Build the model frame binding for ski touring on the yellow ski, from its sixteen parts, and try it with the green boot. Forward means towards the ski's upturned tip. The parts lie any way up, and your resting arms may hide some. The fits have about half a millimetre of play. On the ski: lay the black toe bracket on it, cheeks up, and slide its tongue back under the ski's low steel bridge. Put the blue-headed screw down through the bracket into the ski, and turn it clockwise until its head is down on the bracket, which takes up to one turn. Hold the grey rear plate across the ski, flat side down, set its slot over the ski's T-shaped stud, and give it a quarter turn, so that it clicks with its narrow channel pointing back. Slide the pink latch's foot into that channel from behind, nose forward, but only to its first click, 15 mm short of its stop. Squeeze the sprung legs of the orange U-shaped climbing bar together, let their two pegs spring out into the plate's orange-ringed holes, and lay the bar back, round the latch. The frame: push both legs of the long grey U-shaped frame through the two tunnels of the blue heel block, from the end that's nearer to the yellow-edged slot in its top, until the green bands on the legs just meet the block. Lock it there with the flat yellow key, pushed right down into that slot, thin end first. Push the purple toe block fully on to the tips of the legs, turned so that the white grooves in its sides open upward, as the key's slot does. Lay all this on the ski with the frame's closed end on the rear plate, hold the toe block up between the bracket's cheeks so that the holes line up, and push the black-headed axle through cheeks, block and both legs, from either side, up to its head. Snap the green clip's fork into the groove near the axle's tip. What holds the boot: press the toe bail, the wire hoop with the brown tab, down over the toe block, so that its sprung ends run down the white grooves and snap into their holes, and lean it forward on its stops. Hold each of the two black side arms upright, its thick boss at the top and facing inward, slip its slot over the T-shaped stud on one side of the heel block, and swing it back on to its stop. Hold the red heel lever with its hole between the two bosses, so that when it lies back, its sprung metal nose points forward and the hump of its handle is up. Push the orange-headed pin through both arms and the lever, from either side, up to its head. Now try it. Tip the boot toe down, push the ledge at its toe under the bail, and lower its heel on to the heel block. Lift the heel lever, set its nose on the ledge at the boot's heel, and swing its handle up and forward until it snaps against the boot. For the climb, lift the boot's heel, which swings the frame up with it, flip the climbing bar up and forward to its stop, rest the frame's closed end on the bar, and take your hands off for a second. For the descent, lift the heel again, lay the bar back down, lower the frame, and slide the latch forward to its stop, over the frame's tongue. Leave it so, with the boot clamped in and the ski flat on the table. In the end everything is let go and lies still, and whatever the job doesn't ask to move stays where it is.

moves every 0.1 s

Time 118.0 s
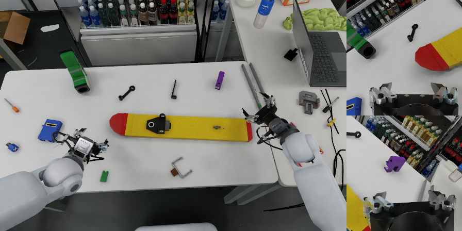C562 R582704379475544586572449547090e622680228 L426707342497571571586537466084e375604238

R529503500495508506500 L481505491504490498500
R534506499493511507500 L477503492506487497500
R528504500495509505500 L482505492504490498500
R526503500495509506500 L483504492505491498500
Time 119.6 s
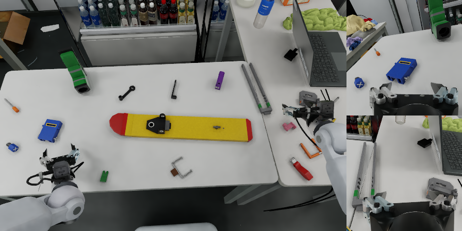C562 R628710378504564576599489504090e635665232 L389711331454548574589527537084e373614235

R533504500497512505500 L476502495506488498500
R529503500498510504500 L480503495505490498500
R529504500497511504500e507487507 L479503495505490498500
R534503500497514505500e507486510 L475502495507487498500
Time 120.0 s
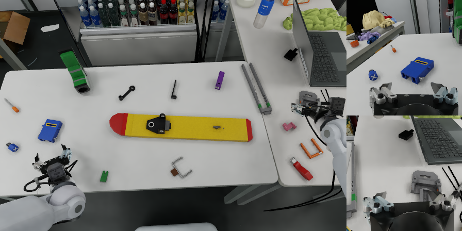C562 R640712379512568572599496487090e638661234 L380712328443543570581520554084e374616238

R528501500498510503500 L480502496505490499500
R521502500499508503500 L479503496505490499500
R523503500499509503500 L471503493507485498500
R515501501499506502500e506488505 L467503493508484498500
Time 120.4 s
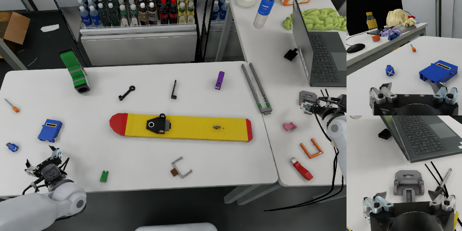C562 R649713379518570569597500475090e638659237 L369713325431539561570513571084e376619241

R505500501e509483503 L467503495509484498500
R502499500 L480502497505490499500
L484502500504493499500
L481503499505491498500
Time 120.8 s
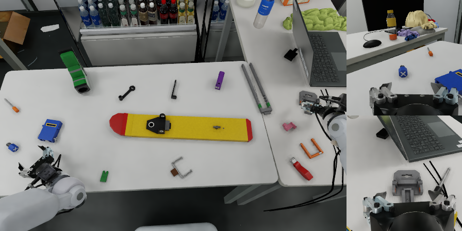C562 R649713379518571568597500474090e640655238 L360714323423536553558505581084e376622243

Re508485501 L479502498505491499500
Re509481502 L486501499503494499500
R502500499 L490502502
L492502505
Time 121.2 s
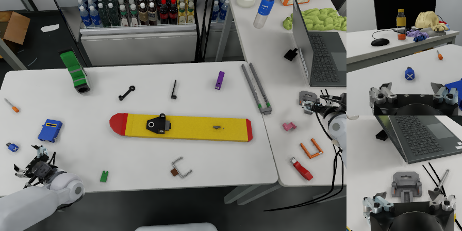C562 R650712379519570569597500474090e642651238 L355715323420535548552501586084e376626241

R499502499 L491503505
R500502499e507484502 L493503504
Re508482502 L494502504
R503498499 L494502504
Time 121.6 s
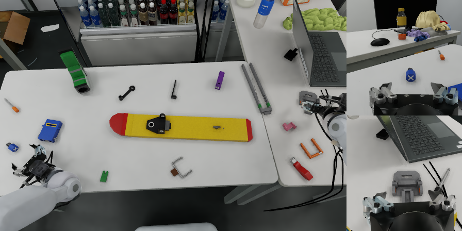C562 R650713379518571568597500474090e643648239 L352716325420535548552501586084e376626241

R501500500 L494502504501499500500
L495502503
L498501503
Re504490501
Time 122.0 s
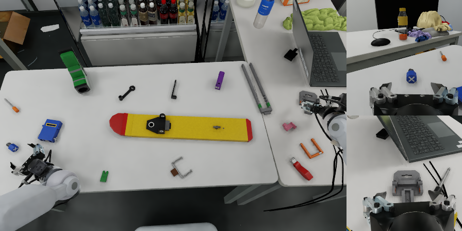C562 R649713379518571568597500474090e643647239 L350717326419534548551500586084e376626242

Re503491501
hold
hold
hold
